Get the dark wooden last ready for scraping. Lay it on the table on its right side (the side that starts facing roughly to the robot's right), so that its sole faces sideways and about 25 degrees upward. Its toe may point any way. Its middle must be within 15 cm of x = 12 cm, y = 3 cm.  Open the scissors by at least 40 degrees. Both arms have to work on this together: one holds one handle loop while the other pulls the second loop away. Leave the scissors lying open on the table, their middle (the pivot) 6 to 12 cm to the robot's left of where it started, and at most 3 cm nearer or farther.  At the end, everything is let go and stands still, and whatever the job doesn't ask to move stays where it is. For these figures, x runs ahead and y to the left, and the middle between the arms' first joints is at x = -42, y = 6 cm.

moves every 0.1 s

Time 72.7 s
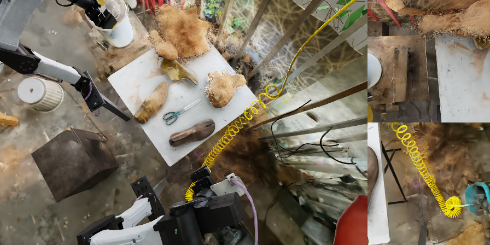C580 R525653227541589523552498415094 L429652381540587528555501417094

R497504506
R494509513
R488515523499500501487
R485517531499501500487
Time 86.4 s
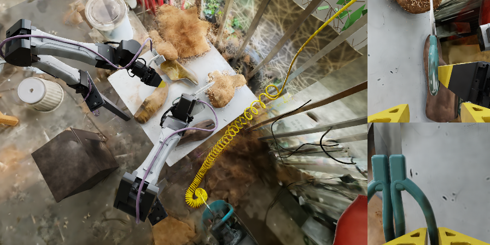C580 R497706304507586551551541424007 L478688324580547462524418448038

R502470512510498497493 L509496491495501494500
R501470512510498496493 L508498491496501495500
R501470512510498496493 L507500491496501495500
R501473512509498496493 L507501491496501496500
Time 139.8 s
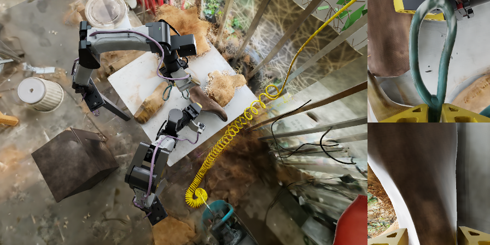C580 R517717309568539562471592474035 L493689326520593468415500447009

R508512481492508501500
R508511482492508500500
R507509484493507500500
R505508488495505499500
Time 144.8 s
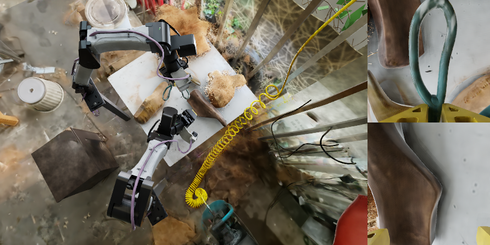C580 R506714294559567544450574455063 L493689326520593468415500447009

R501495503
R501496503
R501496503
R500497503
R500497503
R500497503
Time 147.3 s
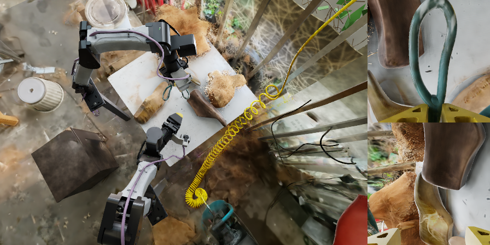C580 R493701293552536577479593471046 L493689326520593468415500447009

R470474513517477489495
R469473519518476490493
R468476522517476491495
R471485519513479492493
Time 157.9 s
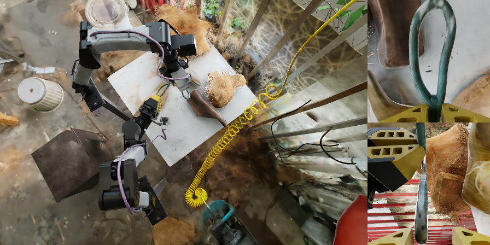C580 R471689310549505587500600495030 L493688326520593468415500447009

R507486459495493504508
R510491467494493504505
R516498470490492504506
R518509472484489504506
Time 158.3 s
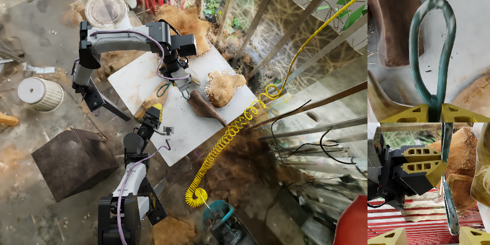C580 R476681299544507589496600494039 L493688326520593468415500447009

R519512470482489505500
R519512469482488506505
R517519470479487506500
R516523472478488507500
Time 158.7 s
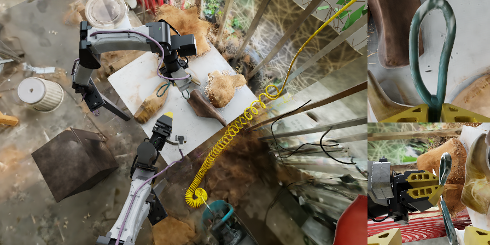C580 R487679289540518590492598484045 L493689326520593468415500447009

R512521475479488506500
R507513481483488505500
R504507485487489504500
R502504487490490503500
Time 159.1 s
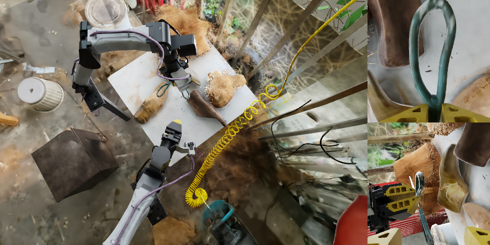C580 R493682282533534588487594469045 L493689326520593468415500447009

R501502489492491502500
R500499491494493500500
R500497493496494499505
R500495494497495499505
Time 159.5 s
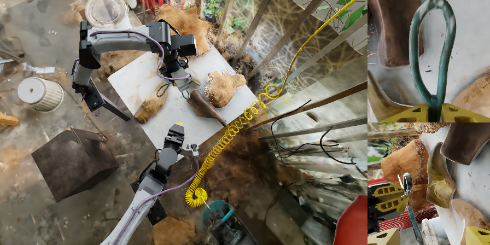C580 R494684280528541587485591462048 L493689326520593468415500447009

R503493494497496499500
R504491494498496499500
R503491495498496498500
R501493496499496498500
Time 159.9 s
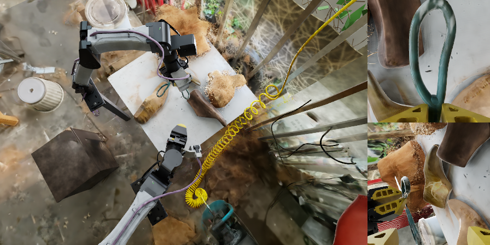C580 R496684278526544586485590459050 L493689326520593468415500447009

R499494498500497498500
R499493499500497498500
R499492499501498498500
R500492499501498498500
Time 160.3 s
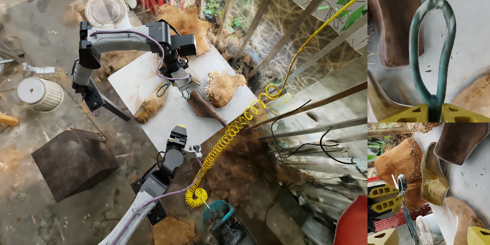C580 R496684278524545586485589458050 L493689326520593468415500447009

R500491500501499497500
R500492500501499497500
R500493500
R500497500
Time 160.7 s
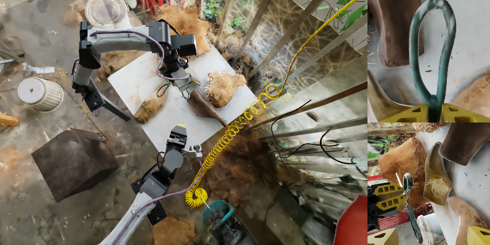C580 R496682278525543587488590459050 L493689326520593468415500447009

hold
hold
hold
L500504495
L501507491
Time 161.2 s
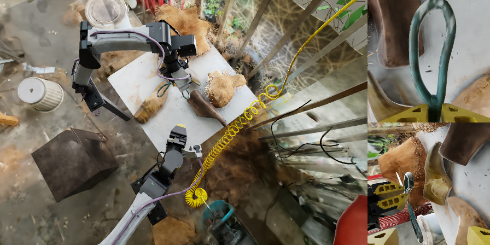C580 R496682277525543587488590459050 L493690326519593468415500447009

L501516481500501500492
L503520471500502498492
L504513474500502497492
L506512472501502496492
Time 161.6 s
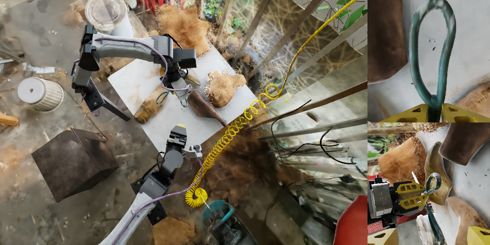C580 R496682277525543587488590459050 L492699319515593467414496449009

L509511474501501494492
L507512479501500495492
L506519482501500496492
L508522483501500495492
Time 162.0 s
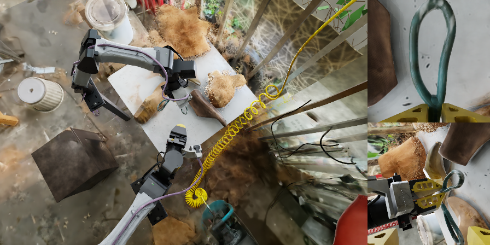C580 R496682277525543587488590459050 L492706313515593466413497450009

L508528486501499496492
L508528489502499496492
L510520493502499496492
L509520496502499496492
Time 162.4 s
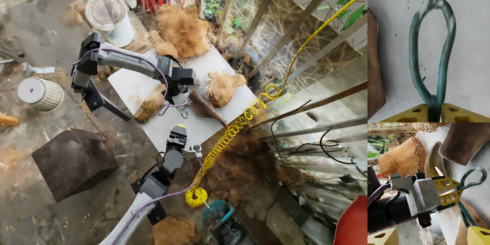C580 R496682277525543587488590459050 L493713310518592466413498450009

L507521497502499497492
L504524498
L504521498
L505519498
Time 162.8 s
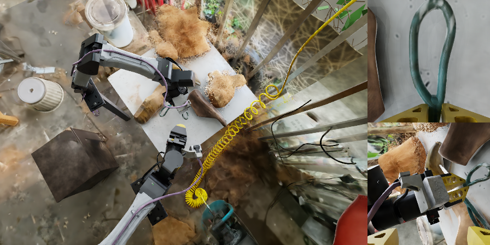C580 R496682277525543587488590459050 L493717310520592466413500450009

L504520498
L502521498503500502492
L501520498503500502492
L500519498503500502492
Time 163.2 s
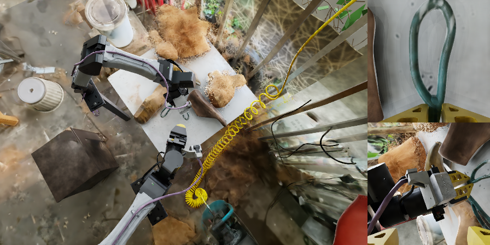C580 R496682277525543587488590459050 L494720310520592466413501450009

L500518498
L500516498
L500515498
L499513498502500502492
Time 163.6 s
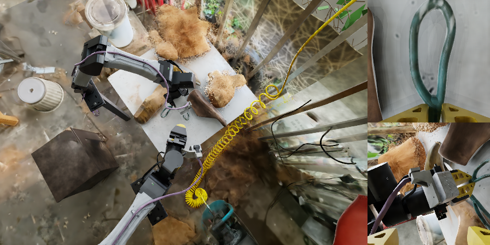C580 R496682278525543587488590458050 L494721310521592466413501450009

L499512498502500502492
L498512498502500502492
L498511499502500502492
L499507499
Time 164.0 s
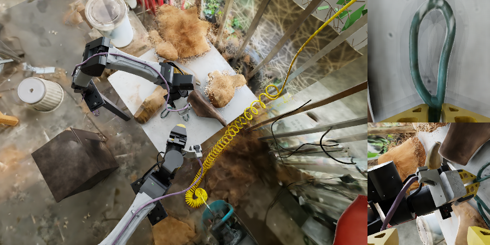C580 R496682278525543587488590458050 L494724310519592467413500450009

L500503500
hold
L501498500
L501498500
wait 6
L500501501
L500503502
L498506505
